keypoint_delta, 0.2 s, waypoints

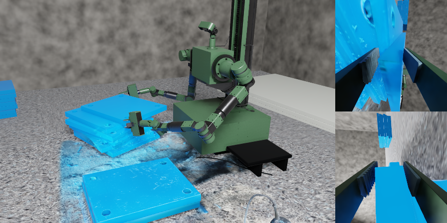R -403 745 2425, -97 20 -10, 20 98 3, 45. L -274 742 1802, -69 28 67, -17 -96 23, 42. Camera 965, 0 34 94, 100 0 0

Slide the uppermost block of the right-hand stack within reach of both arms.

R511497493508542506489455503 L499500491509536493495456512
